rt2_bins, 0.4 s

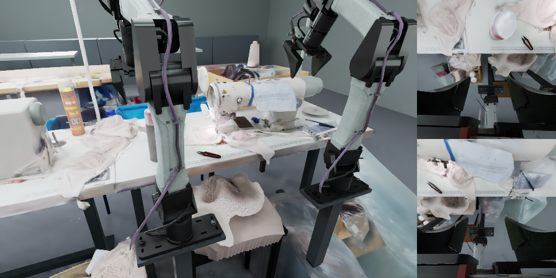R 278 -289 313, 48 0 -88, 0 -100 0, 87. L 283 275 285, 41 -2 -91, -1 -100 2, 87. Camera -394 322 480, 83 -31 -46, -35 -94 0

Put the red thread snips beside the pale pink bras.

0 128 128 128 128 128 128 0 127 87 104 128 131 147 40
